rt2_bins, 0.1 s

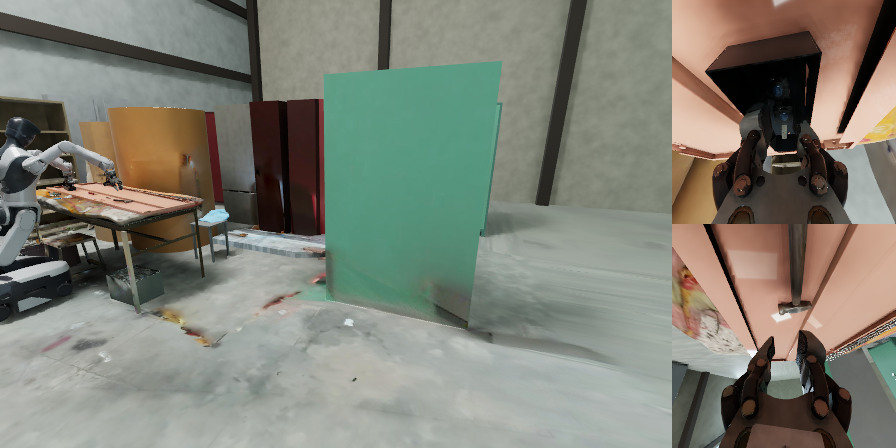R 446 -599 136, 10 -30 -95, 99 3 10, 31. L 562 450 70, 7 20 -98, -92 38 1, 23. Camera -1482 -3700 657, 88 39 -28, 40 -92 0

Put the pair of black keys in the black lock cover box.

0 128 128 128 128 128 128 188 128 128 128 129 128 128 255
